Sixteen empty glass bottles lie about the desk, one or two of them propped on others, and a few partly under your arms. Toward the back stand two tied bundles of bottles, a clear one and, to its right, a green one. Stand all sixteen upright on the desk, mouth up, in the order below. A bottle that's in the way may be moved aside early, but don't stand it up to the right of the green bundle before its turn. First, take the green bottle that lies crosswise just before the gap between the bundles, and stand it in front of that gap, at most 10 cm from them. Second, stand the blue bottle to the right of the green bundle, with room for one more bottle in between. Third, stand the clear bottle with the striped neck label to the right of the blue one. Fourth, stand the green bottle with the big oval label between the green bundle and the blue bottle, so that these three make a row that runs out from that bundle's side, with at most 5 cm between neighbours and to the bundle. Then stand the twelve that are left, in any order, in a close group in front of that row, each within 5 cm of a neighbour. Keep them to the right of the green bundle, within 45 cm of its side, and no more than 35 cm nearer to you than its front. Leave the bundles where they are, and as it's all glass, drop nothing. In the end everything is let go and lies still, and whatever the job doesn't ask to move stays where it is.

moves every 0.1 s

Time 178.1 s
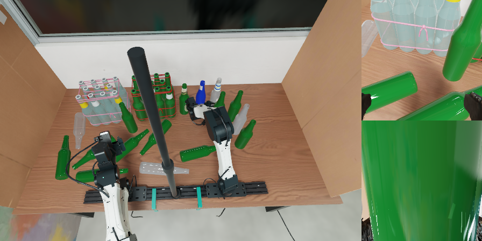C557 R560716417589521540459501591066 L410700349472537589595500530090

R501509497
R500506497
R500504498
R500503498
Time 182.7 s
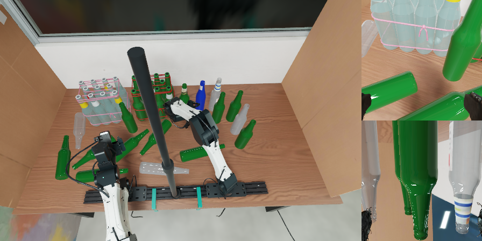C557 R532705405584533544453503588091 L410700349472537589595500530090

R455496487494494517500
R454490487493493518500
R452488486493492519500
R452486486493491521500
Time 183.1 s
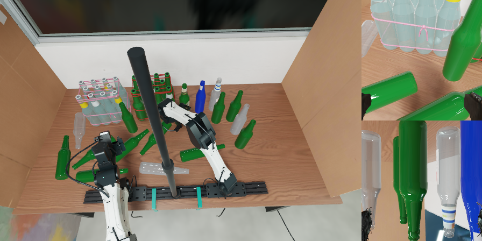C557 R519706401575549545447503585091 L410700349472537589595500530090

R451488486492490521500
R451490486491489521500
R451493486490488520500
R450493485490487520500
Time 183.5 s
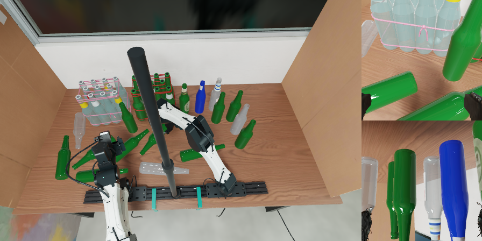C557 R506708397561565545439502579091 L410700349472537589595500530090

R450493485489487521500
R449492485489486521500
R449493485490486521500
R448495484489486521500
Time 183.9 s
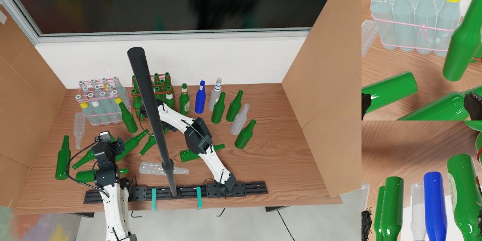C557 R493711394544579542431499572091 L410700349472537589595500530090

R448497483489486520500
R448500483488486520500
R451505483488486518500
R456507484488487516500
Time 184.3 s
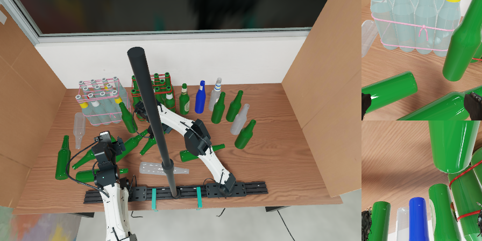C557 R480712390524590537424494565091 L410700349472537589595500530090

R461508486489488513500
R471506490492491510500
R473507491493492509500
R474506492494493508500
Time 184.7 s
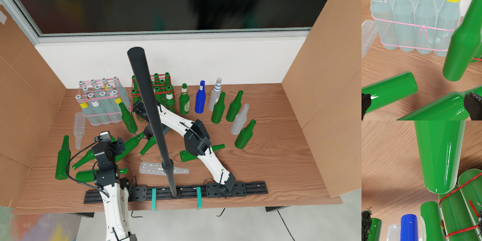C557 R474714387514594531421492561091 L410700349472537589595500530090

R475505492494493508500
R475505492495493507500
R477503493496493507500
R477502493496493507500
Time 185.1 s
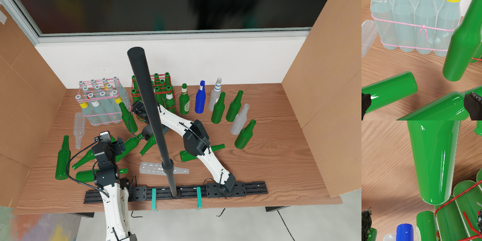C557 R471716386509596527420491559091 L410700349472537589595500530090

R478503493496493507500
R478503494497494507500
R481502494497495505500
R484502494498495503500
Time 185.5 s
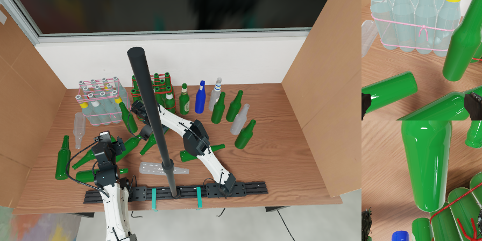C557 R468716385505597526419489558091 L410700349472537589595500530090

R486501495498496503500
R488501496499496502500
R488500496499496502500
R489500496499496502500
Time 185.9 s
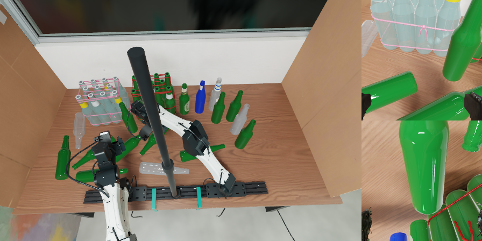C557 R466717385503597525418488557091 L410700349472537589595500530090

R491500496499497502500
R495500498
R497500500
hold
